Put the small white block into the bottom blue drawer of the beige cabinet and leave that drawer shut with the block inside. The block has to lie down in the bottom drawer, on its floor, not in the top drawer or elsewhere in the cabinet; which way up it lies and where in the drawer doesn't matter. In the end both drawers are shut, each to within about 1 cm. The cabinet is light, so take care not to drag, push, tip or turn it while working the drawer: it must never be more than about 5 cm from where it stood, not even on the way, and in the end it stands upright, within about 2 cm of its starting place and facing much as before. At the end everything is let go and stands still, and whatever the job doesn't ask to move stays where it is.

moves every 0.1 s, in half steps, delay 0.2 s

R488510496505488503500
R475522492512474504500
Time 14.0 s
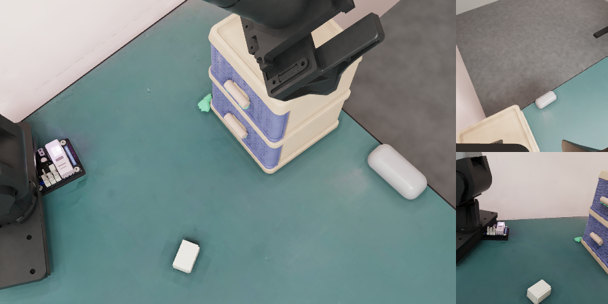C567 R524620326572568515519502402074

R459540475518462509500
R443564467522454513500
R452564485517460515500
R449574494519456516500
R444578496521452515500
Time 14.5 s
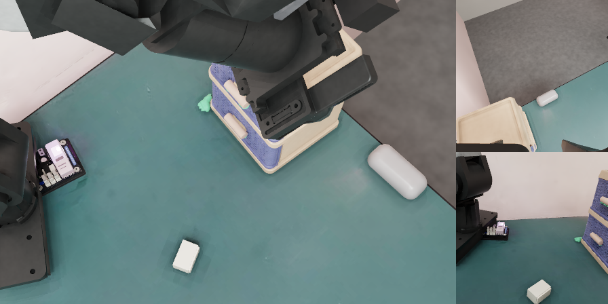C567 R521622319570566528528510405074

R446572495519462516500
R450588497524464510495
R457600510529460501495
R464588513526466502493
R480586512525478495491
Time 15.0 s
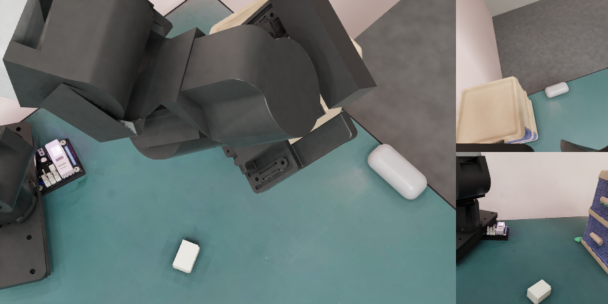C567 R515630315562562547546519413068

R498580521524484483490
R499578520523490485500
R494582521522496488500
R495574527520500488500
R491580531520502492500
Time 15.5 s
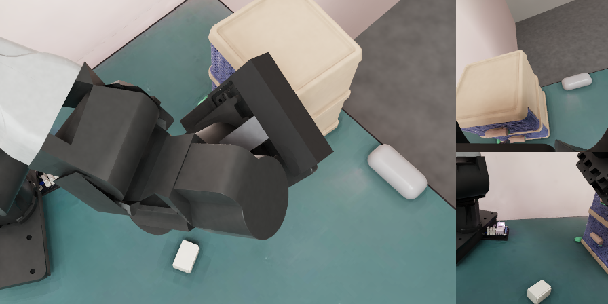C567 R511646316559553561555529422056

R478582538521502504500
R476572539519502507500
R475566541517500511500
R471562539516498513500
R477546529512500511500
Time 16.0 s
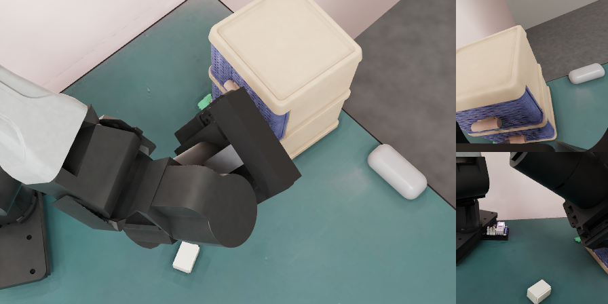C567 R508660321562545564555534424056

R478540529512498513500
R480536530510498512500
R478542531511498514500
R472544529509498518500
R474542525507500517500
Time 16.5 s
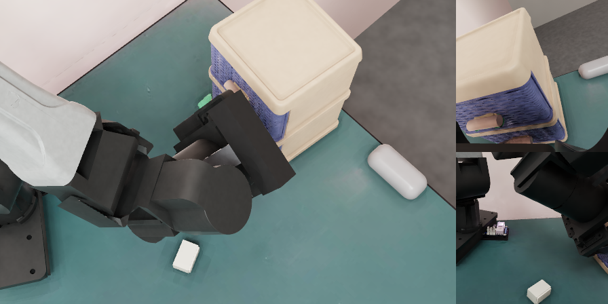C567 R507665326560543567556538426056

R477534520506500514500
R479534519504502513500
R480536517504502515500
R483538521503502517500
R480538517503502517500
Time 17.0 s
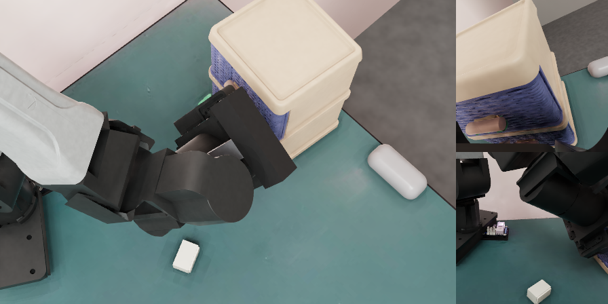C567 R507666329559542569557540428056

R478536513503502517500
R477532506503502517500
R475532505501502516500
R475532505502502514500
R477530506502502514500
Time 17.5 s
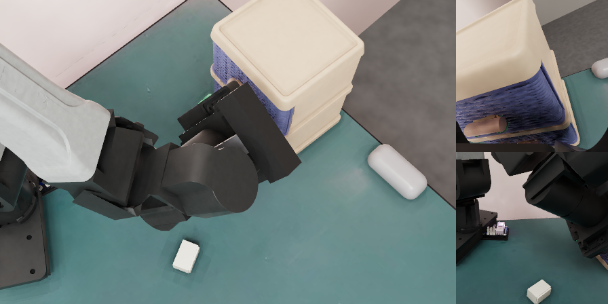C567 R508667331558542570557541428056

R478530504502502514500
R476528503500502513500
R476528503500502513500
R477528502499502515500
R482512500499500506500
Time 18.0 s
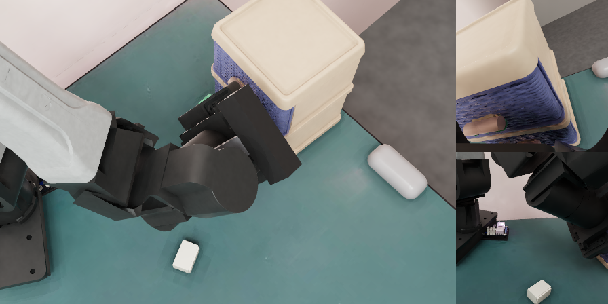C567 R508667331558541570556542429056

R488498496500500500500
R483502498500498504500
R479506503499496511500
R474510507499492515500
R477508506498492513500
R488504505499494506500
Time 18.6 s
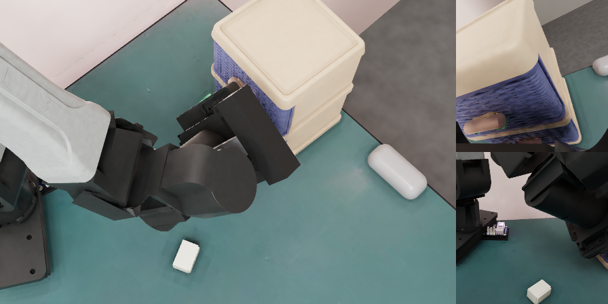C567 R507668331557542570555543429056

R498500508499494502500
R504498506
R503498504
R504496500
R504496500
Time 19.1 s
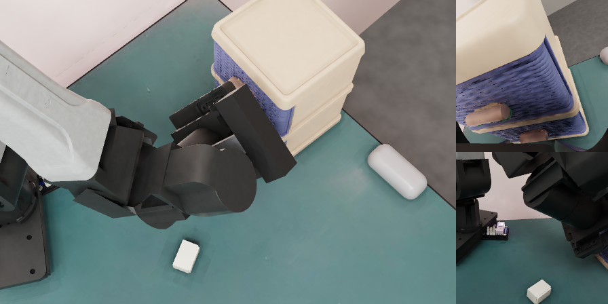C567 R505670332554545572555546430056

R504496500
R504496500
R504496500
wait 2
R495504502
R495504502
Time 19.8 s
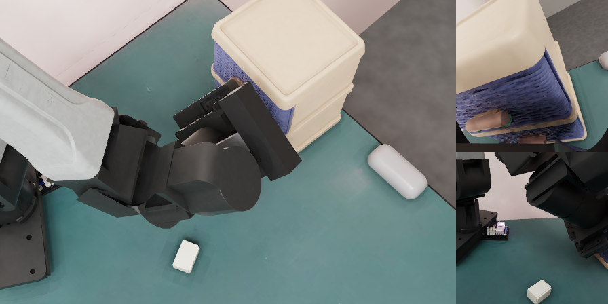C567 R506669332554544572556545430056

hold
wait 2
R504500504
R509500509
R510498507
R513494502
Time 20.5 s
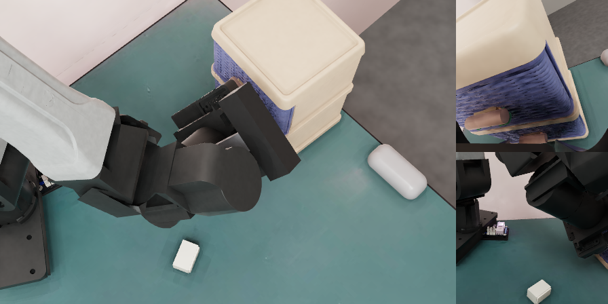C567 R505670333552545572556546431056

R515492496500504496495
R515492496500504496495
R515492496500504496489
R515492496500504496489
R513492496499504497495
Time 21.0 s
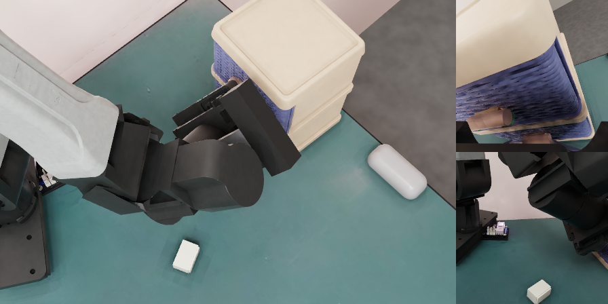C567 R504670334551546573557546432048

R513492497500504496489
R510494498499502497489
R504498497499502497489
R504498497499502497489
R504498497499502497495
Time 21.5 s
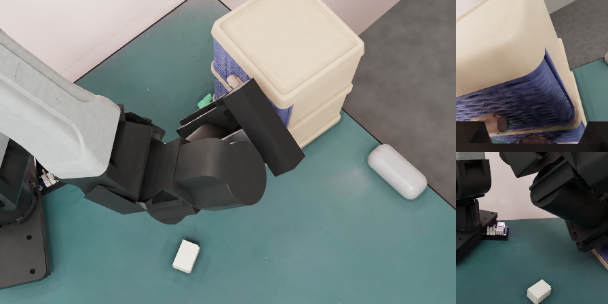C567 R506669334552545573556546431033

R504500497499502497495
R487508498500496500495
R472516497499492502505
R462516492501492503500
R451516486501490503500
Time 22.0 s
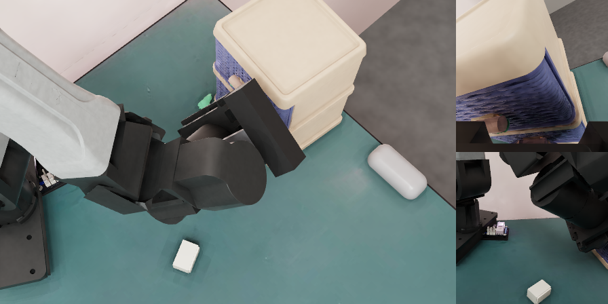C567 R506669333552545572556546431033

R442516482500492504500
R438516480498492504500
R437514482498492504500
R439514483500492504500
R440514485500492504500
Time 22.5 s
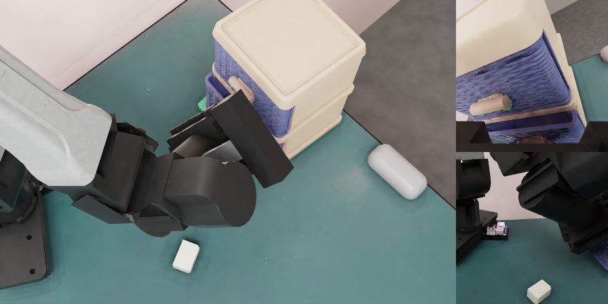C567 R503669330552544573557546432033

R440512485500492504500
R441512488498494504500
R441510488499494502500
R445510490499494502500
R445510490501494503500
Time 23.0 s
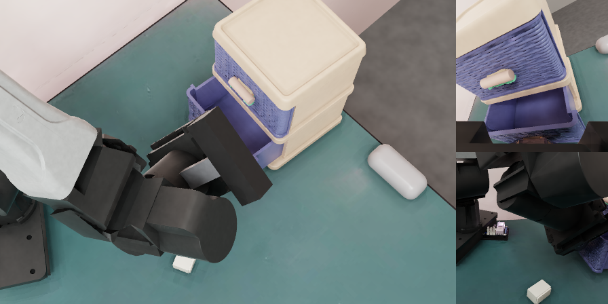C567 R497669326552545573557546432033

R448510492501492503500
R450508493499492502500
R452506494499492502500
R454504493499492502500
R456502494499492502500
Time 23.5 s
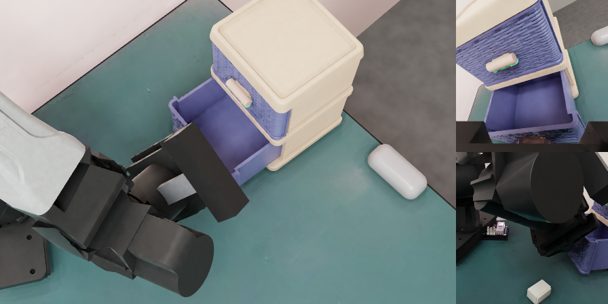C567 R492670322552544573557545431033

R458500494500492500500
R462500495500492500500
R464500495500492500500
R473500491502496501500
R482498487502502501500
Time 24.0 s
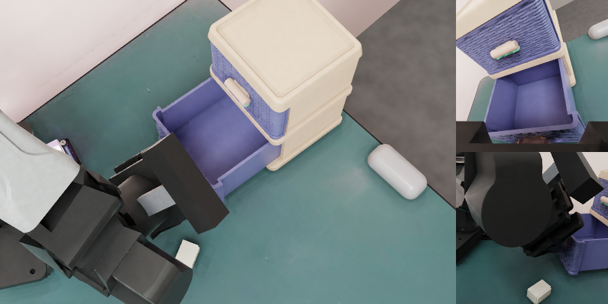C567 R488670319552545572557544431033

R488498489502500501523
R494498495499498497523
R495498497501498498516
R488498505
R488498505
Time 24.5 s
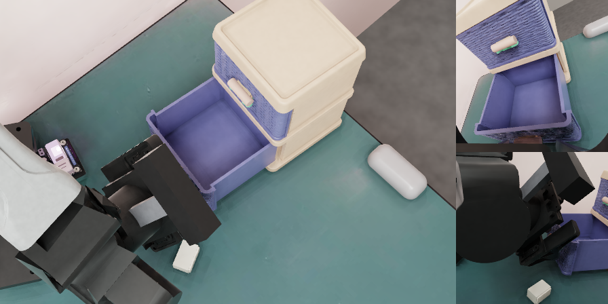C567 R487670316554545571557543430057

R487498507504498504500
R487498507504500504500
R472494511504494504500
R459492511501488503500
R459490493494484499500
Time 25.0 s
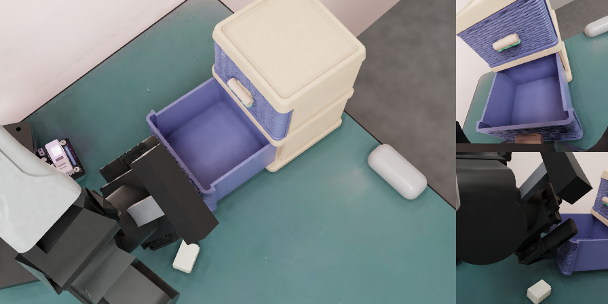C567 R486670316553545572557543430056

R463492477488482496500
R480492452479480489496
R492494436471476486500
R504494430466476483495
R507498432468476484500
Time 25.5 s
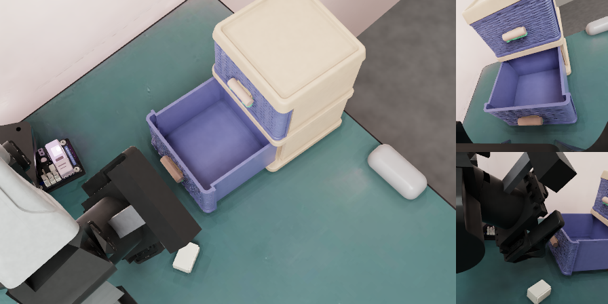C567 R482668310550548572562538431051

R502500456477482488500
R499506462482484491500
R499508466484488492500
R504508462484490492500
R505506467484492492500
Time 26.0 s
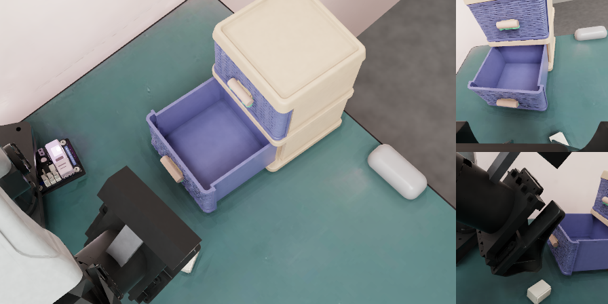C567 R484667298548555568572519434047

R506508474487492495496
R505510480488492496500
R505512480488492496500
R508512479489492495500
R509514478487494494500
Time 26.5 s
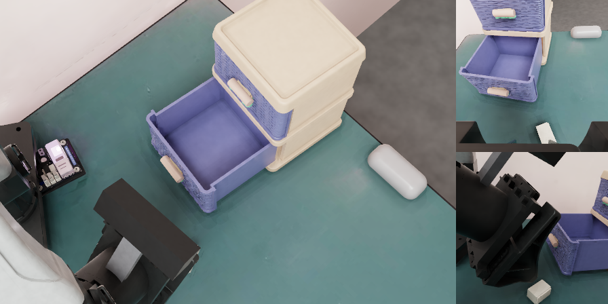C567 R485668293547558566576511436042

R513514475487494494500
R512512477487496494500
R510510480489498495500
R508508484491498495500
R509506487493500496500
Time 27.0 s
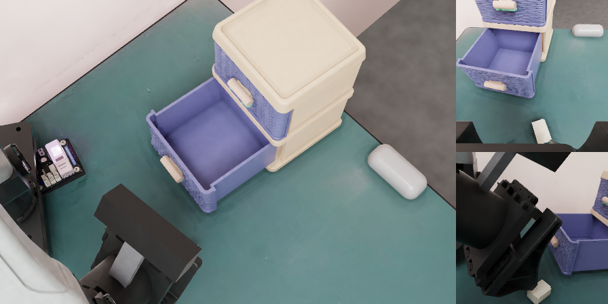C567 R486669291546559566578508438043

R508506488493500496500
R508506488493500496500
R505504489
R504504493
hold
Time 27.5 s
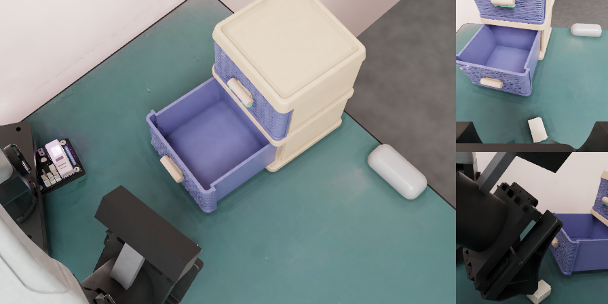C567 R487670290546560565579505439043

hold
hold
hold
hold
R518510500504500493500
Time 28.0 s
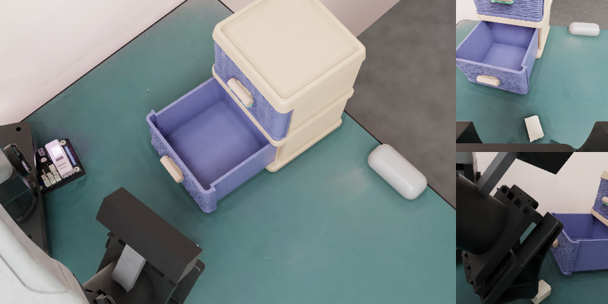C567 R487670289547561564579503439043

R539520497505502482500
R539532506508502484500
R531534518510502485500
R516528535512500490500
R503522548513498496500
R502510541512500499500
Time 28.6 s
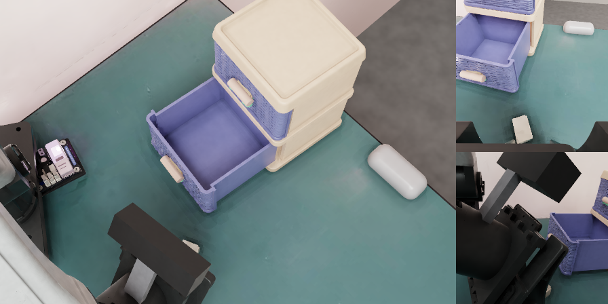C567 R491676288550558564579500439043

R503504530510500498500
R503500521510502498495
R501500521510502498495
R497500523511502501489
R497498523511502501489
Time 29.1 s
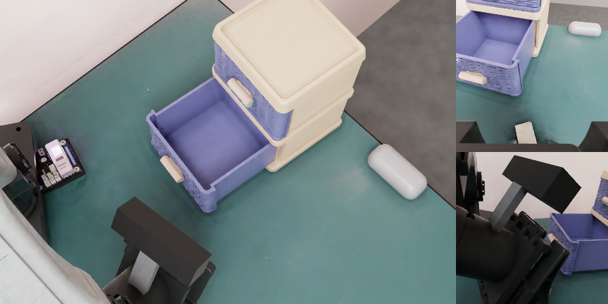C567 R492678291550557565580500440038

R498498521509502500489
R499498515506500501489
R501498507504500500489
R499500502502500501490
R500500500500500500490
